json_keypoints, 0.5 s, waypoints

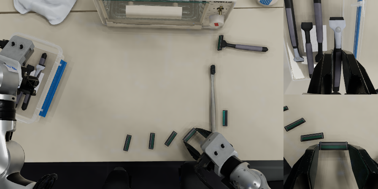R 183 -95 26, 59 63 -50, 71 -70 -5, 38. L 319 273 66, 11 -21 -97, -38 -91 16, 11. Camera 150 -6 842, 17 4 -99, -2 -100 -4
{"right": {"points": [111.9, -170.9, 86.6, 162.2, -74.8, 27.7, 203.2, -115.4, 24.8]}, "left": {"points": [306.2, 298.2, 182.8, 313.0, 258.7, 68.6, 324.8, 287.3, 63.7]}}

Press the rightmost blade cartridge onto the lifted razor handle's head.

{"right": {"points": [170.6, -154.7, 102.0, 229.9, -59.5, 58.2, 244.4, -72.6, 53.8]}, "left": {"points": [316.4, 266.7, 223.7, 348.1, 233.0, 112.5, 359.1, 249.8, 112.4]}}
